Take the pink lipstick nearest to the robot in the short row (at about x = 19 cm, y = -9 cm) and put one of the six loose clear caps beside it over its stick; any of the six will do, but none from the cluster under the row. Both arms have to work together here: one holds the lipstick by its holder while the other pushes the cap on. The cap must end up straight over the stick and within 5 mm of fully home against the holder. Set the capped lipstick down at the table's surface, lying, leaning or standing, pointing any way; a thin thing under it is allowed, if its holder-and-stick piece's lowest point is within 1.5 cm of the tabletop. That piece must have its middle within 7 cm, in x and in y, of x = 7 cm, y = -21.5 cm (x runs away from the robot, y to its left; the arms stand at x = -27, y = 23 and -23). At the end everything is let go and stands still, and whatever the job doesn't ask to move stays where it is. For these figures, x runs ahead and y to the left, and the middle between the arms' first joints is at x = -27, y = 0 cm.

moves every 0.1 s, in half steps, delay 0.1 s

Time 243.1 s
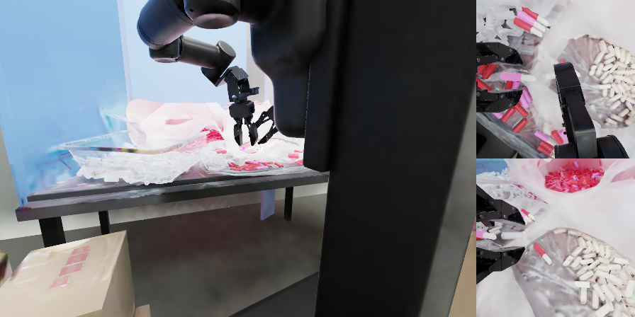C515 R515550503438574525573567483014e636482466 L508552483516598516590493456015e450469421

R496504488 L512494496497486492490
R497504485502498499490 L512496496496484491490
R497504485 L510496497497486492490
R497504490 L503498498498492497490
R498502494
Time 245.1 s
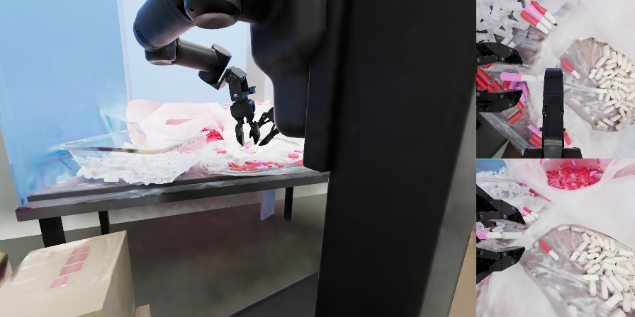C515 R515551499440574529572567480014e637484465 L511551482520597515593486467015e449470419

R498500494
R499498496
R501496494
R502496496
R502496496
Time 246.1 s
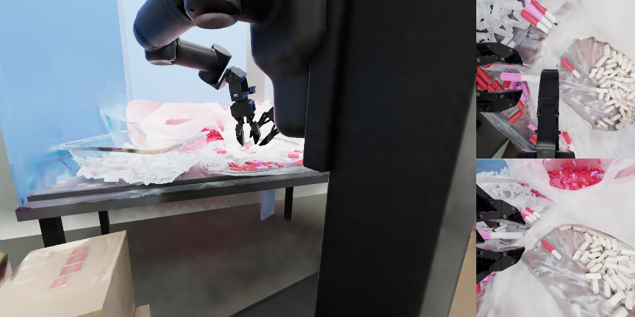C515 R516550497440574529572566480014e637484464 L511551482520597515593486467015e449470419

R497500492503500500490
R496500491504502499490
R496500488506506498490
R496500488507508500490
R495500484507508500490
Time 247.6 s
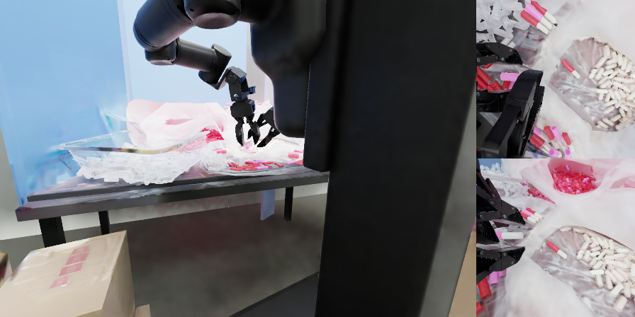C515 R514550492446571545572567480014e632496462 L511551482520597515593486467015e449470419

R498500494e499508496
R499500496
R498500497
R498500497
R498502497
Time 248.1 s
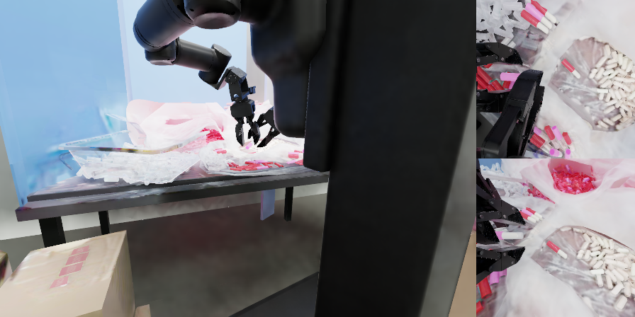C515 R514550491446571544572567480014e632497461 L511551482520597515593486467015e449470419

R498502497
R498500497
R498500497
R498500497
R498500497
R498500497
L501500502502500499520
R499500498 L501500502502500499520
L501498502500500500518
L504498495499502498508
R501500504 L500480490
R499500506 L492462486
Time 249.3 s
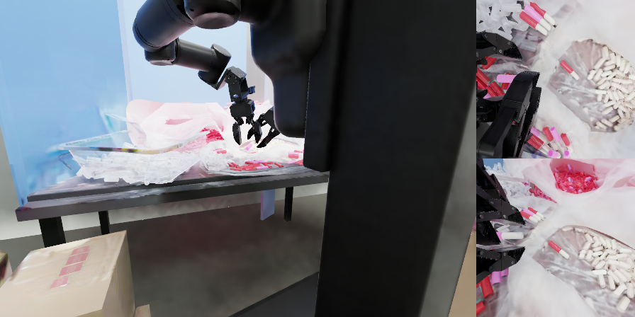C515 R514550491445572543572567480014e632496462 L510550482520597515593486467033e446470418

R506502505496502495490 L482446479506500498500
R513504508492500489490 L473440470510500497500
R511498512493500490490 L479450471509500496500
R516496518489500488490 L475454469512500493500
R523504518481498481490 L469454461517498493500
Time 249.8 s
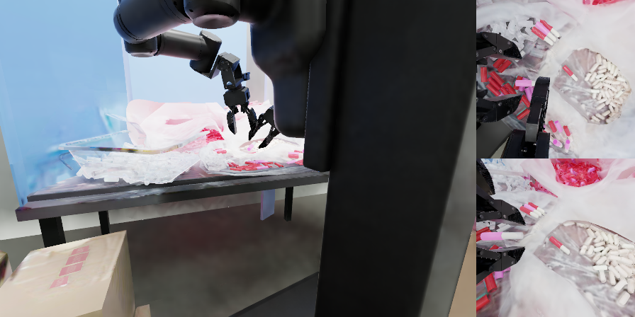C515 R516553489451580535577558475014e631495464 L505537477522595523593486467033e436467409

R519498526488500484490 L469464468515498494500
R520500527487500482490 L471472467519498491500
R529510519480498475490 L466472463525498490500
R532508531480498473490 L459476461526498488500
R532510531480500470490 L461478464526498488500
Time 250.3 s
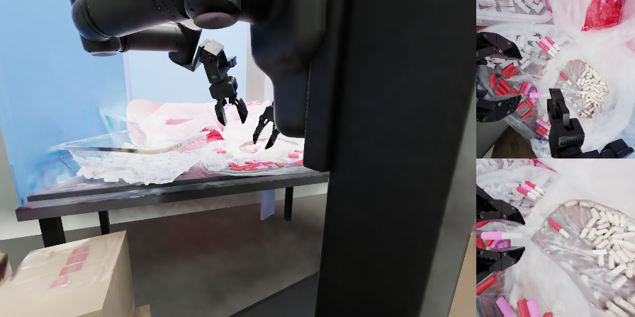C515 R523555492469593518588535469014e627492468 L495529469528586543593486467033e422470391

R536518533482500469490 L478490476515498494500e478530432
R538522532484500467490 L495500486e495520476
R538528529490500470490 L507502492
R529526523496502478490 L505502494
R525524517498502484490e484482519 L505502494
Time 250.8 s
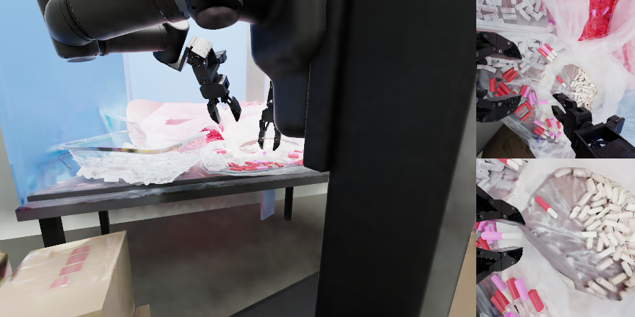C515 R532561497494600506594508467014e620493473 L491527467529582550594486467033e418474380

R519518513499500486490e488474521 L505502494
R519512516501500487490 L505502494
R513508511500502493490 L505502494
R506510505 L504502495
R502512503e497482510
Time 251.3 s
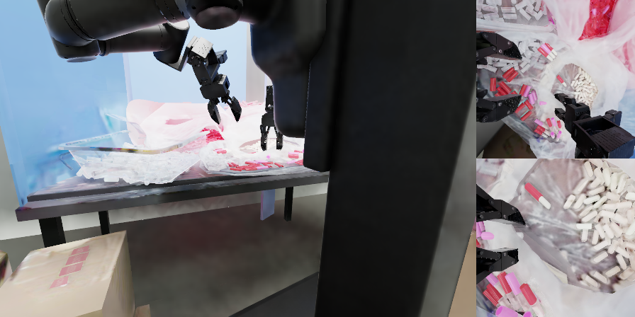C515 R535564498501600504595500468014e617490476 L492528467529582549593486467033e418474380

R502516503e497478512
R506510508
R504508505
R502508503
R502506503e498488507
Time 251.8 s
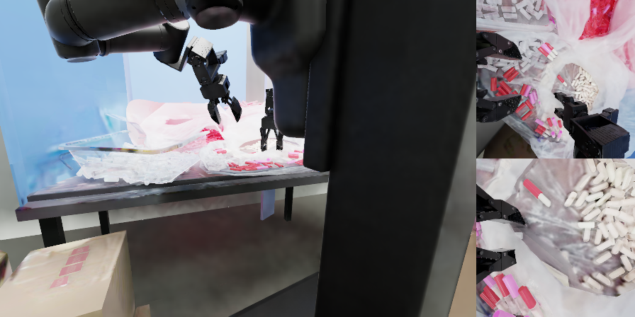C515 R535567498501600504595500468014e616488477 L492528466530582549593486467033e418474380

R502504503e498486507
R505498506
R502498506
R502498506
R501500504
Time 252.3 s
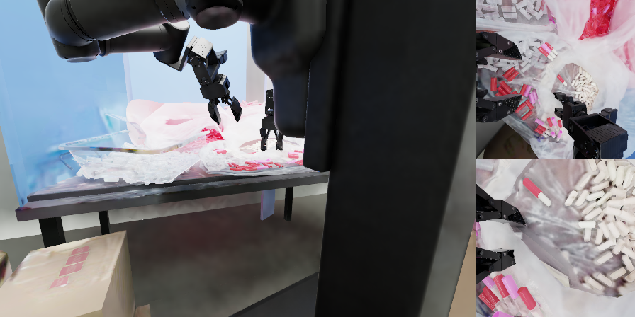C515 R535567498502600505594500467014e616487478 L492528466530582549593486467033e418474380

R501500504
R504500505
R502500506
R502500506
R501500504
R501500504
R502500503
R504500505
R504500505
R504500505
R501500504
R501500504
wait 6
R500500500500500500514
R500500500500500500513
R500500500500500500511
hold
hold
hold
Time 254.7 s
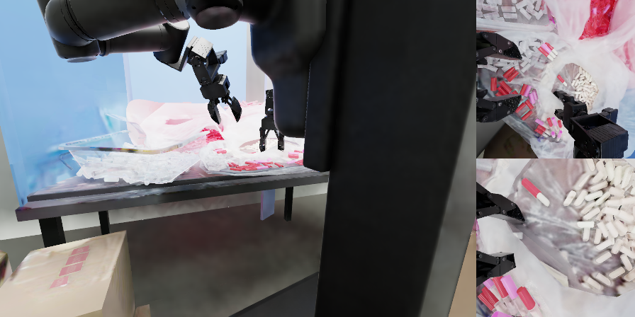C515 R535567498502600505594500467026e616486478 L492528466530582549593486467033e418474380

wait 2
R500496500
R500494500
R500468500
R500442500
R498408501e511454512
R499392496e513446511
R499428498
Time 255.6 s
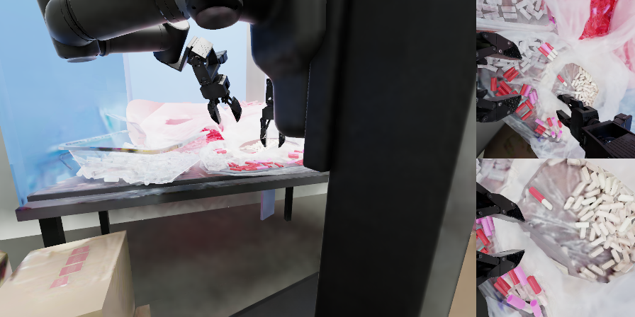C515 R536552497502600504594499466026e618481479 L492528466530582549593486467033e418474380

R497476500
hold
hold
hold
hold
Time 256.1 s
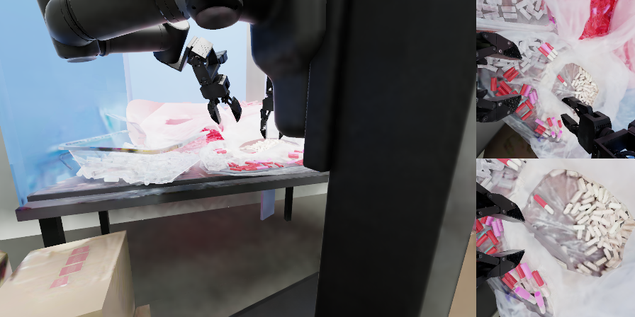C515 R535549498502600505594500467026e618478480 L492528466530582549593486467033e418474380

hold
hold
hold
hold
hold
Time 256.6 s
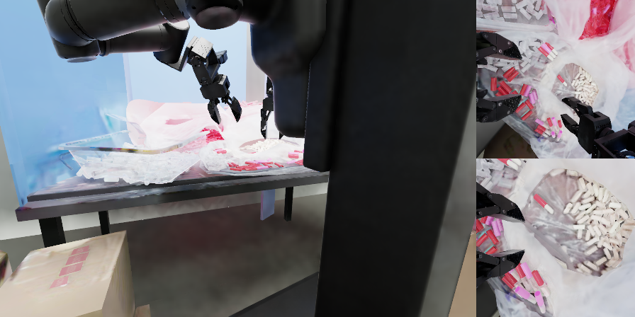C515 R535549497502600505594500467026e618478480 L492528466530582549593486467033e418474380

hold
hold
hold
hold
hold
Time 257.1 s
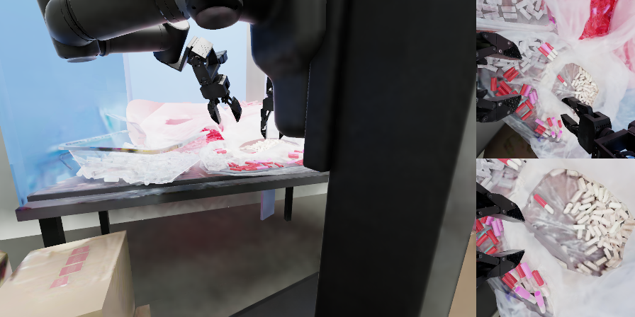C515 R535549497502600505594500467026e618478480 L492528466530582549593486467033e418474380

done
